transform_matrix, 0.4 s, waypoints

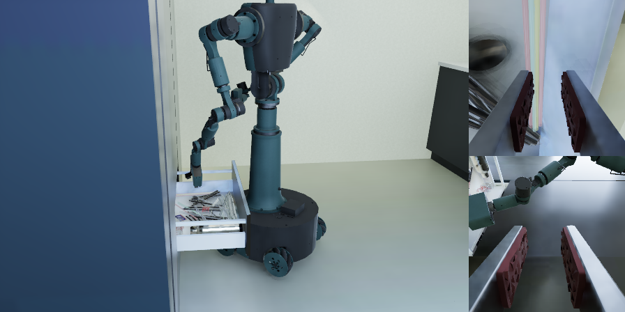R 320 -55 417, -28 96 -1, -1 0 100, 21. L 310 269 70, 31 -32 -90, 65 -62 44, 17. Base. Camera -984 1768 943, 54 -77 -34, -82 -57 0
right matrix: -0.960 -0.012 -0.280 0.320 -0.280 0.002 0.960 -0.055 -0.011 1.000 -0.006 0.417; gripper: 0.021
left matrix: 0.697 0.647 0.310 0.310 0.717 -0.620 -0.317 0.269 -0.013 0.443 -0.896 0.070; gripper: 0.017
base: 0.000 0.000 0.000

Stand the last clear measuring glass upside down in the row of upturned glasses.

right gripper: 0.020
left matrix: 0.697 0.647 0.310 0.306 0.717 -0.620 -0.317 0.273 -0.013 0.443 -0.896 0.080
